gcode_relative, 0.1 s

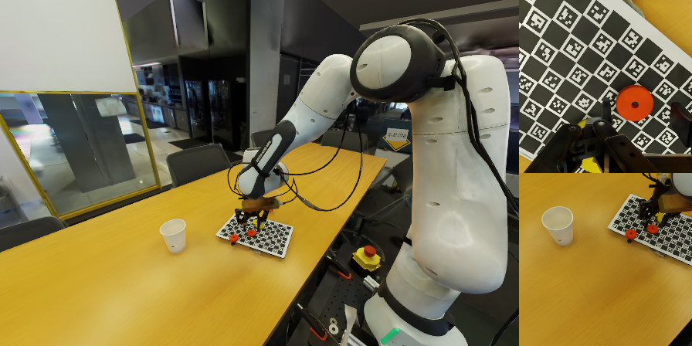R 514 30 52, -3 7 -100, 54 84 4, 57. Camera 101 452 591, 60 -68 -43, -74 -68 3

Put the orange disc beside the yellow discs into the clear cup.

G91 G1 X0.0 Y0.0 Z0.0 A0.0 B0.0 C0.0 S58.2
